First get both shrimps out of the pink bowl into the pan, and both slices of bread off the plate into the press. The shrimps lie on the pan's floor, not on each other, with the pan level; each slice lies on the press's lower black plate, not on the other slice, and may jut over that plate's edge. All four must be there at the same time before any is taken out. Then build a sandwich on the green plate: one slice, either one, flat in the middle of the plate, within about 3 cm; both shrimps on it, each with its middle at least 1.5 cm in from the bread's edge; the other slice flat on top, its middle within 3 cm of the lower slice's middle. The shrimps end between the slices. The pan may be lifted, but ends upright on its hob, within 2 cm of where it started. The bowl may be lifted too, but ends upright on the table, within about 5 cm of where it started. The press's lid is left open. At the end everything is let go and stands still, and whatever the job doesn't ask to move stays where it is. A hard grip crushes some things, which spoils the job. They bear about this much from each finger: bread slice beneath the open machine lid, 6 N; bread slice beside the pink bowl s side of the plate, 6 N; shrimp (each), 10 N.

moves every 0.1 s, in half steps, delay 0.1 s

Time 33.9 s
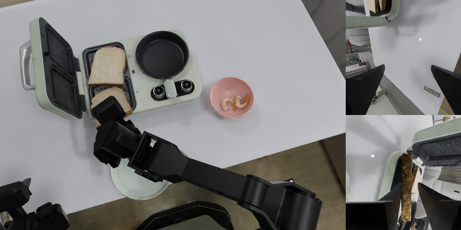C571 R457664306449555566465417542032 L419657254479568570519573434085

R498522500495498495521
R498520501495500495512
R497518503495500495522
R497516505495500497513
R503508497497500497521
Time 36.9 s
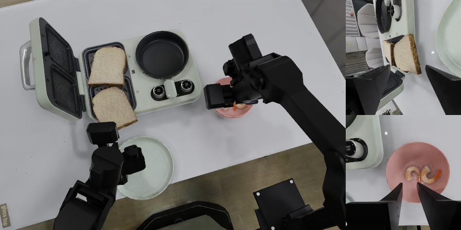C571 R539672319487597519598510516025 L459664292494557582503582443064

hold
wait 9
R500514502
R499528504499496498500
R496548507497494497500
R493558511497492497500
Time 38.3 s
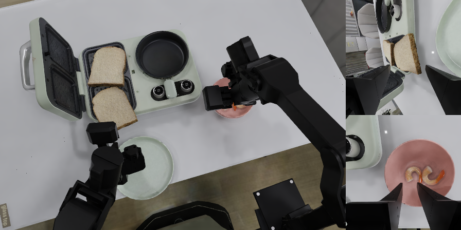C571 R539676319487598518598510517025 L459664292494557582503582443064

R494550509
R496536507
R497526505
R495526503
R499518504500500500495
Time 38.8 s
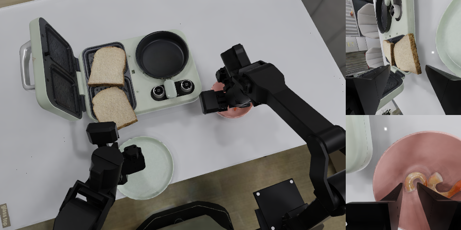C571 R538686321488598516598509520025 L459664292494557582503582443064

R504514507500500500495
R505508505
hold
R500500500500500500495
R500500500500498500495
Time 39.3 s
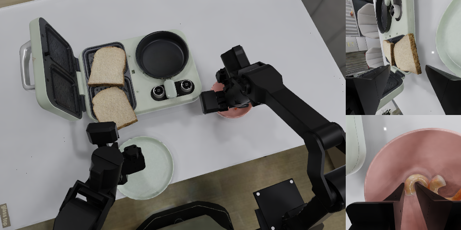C571 R539688322488598516598509520018 L459664292494557582503582443064

hold
hold
hold
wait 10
R501482496
R506464493
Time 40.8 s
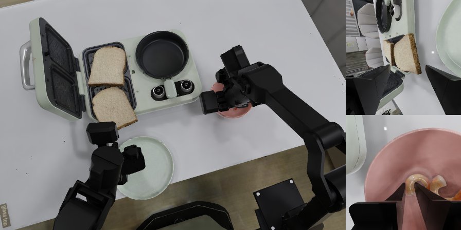C571 R539688322488598516598509520016 L459664292494557582503582443064

R504438493
R502422492502498500500
R465430527514488503500
R428450563523478505500
R400464584530474505500
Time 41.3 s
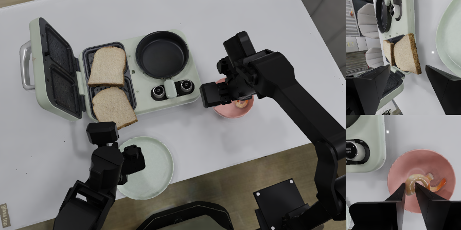C571 R537674322487597519597509523016 L459664292494557582503582443064

R397470591532474505500
R392470594533476508500
R394470594533478508500
R402474584529482507500
R414476577528484504500
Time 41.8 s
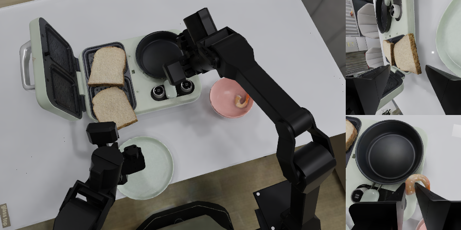C571 R508666347473587542588504548016 L459664292494557582503582443064

R440482554520488503500
R459490534512492503500
R482498516
R495500505
hold
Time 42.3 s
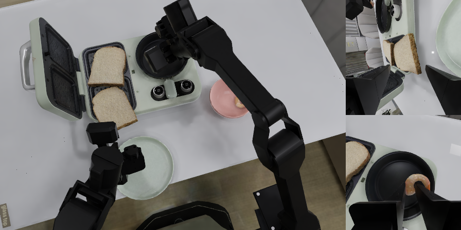C571 R496663357468580550584500555016 L459664292494557582503582443064

hold
hold
R499516506
R496528509499502498500
R496544518497502497500
R495554519495502497500
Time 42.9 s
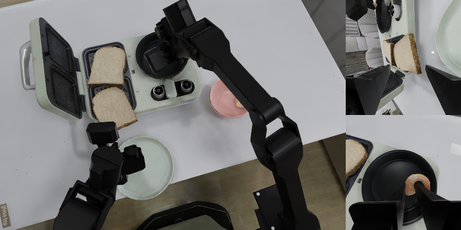C571 R496667359468581549584500554016 L459664292494557582503582443064

R496544516
R496532509
R499524506
R499524506
R500516502
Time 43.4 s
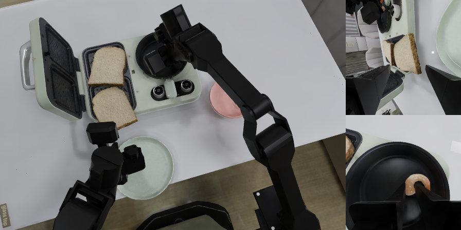C571 R495676361470582548584500554016 L459664292494557582503582443064

R500506500
hold
hold
R500500500498500500510
R502500500498500500510
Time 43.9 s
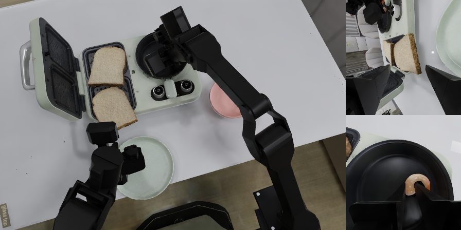C571 R495677362470582548584500554018 L459664292494557582503582443064

R500500500500500500505
hold
hold
hold
hold
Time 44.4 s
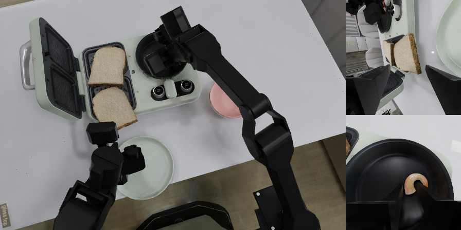C571 R495677362470582548584500554025 L459664292494557582503582443064

hold
R506484493
R509470488
R524448477505488489500
R534434469509476479500
R557446456510452455500
